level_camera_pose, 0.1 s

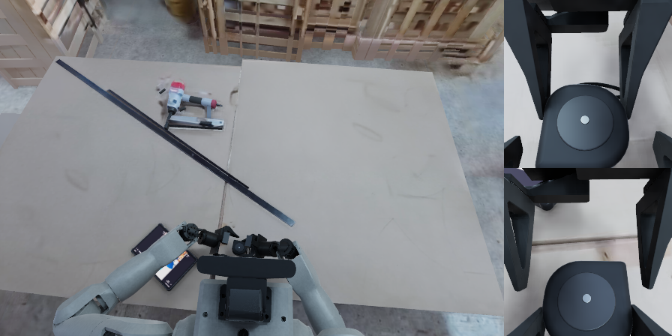R -32 1231 299, -83 54 14, 18 1 98, 57. L -69 1229 305, 84 53 -15, -18 0 -98, 89. Camera 1310, 0 87 49, 100 0 0
R492808325417554514518501598057 L483807326584553485482500402089

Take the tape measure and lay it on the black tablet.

R492808325417554514518501598017 L483807326584553485482500402087
